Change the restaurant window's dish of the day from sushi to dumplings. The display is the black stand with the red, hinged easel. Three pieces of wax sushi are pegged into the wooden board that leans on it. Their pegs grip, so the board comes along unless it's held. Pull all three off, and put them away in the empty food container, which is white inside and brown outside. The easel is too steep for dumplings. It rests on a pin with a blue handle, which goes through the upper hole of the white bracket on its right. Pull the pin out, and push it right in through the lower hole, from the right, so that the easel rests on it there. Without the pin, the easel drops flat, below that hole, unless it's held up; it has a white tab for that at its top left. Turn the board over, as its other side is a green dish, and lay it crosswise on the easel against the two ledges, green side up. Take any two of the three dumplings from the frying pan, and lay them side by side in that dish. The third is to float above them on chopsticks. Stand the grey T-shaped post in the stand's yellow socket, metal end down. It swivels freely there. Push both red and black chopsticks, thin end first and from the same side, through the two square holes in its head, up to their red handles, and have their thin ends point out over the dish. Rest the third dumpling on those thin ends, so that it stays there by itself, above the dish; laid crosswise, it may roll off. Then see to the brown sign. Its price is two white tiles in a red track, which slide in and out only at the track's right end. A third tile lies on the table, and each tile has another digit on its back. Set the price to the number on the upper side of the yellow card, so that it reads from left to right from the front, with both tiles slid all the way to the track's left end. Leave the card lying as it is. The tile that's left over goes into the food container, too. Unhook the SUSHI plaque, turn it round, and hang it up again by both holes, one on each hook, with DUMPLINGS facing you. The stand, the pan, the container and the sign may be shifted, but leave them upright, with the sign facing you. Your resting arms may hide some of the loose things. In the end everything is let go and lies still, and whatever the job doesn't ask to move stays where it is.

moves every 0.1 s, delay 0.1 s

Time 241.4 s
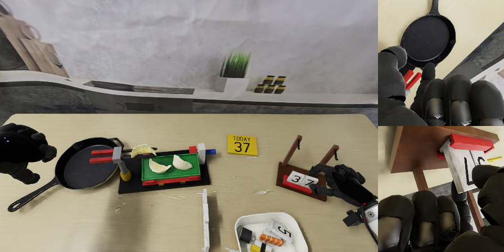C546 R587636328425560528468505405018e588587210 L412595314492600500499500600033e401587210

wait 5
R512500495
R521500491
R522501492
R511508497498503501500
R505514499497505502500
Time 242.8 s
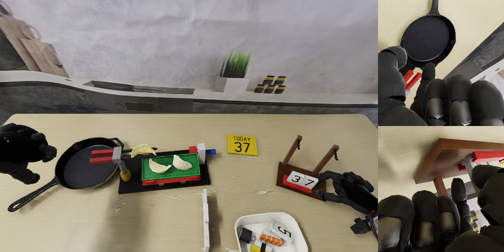C546 R594641326426560531462501407000e587587210 L412595314492600500499500600033e401587210

hold
hold
hold
R497500501
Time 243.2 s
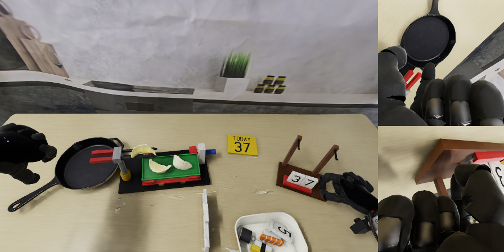C546 R594641326426560530463501407000e587587210 L412595314492600500499500600033e401587210

R494500502
R492500503
R492500503
R492500503
R492500503
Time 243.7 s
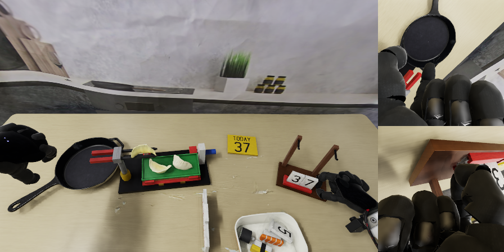C546 R591641327426560531462501407000e586588210 L412595314492600500499500600033e401587210

R495500502
R498500501
hold
hold
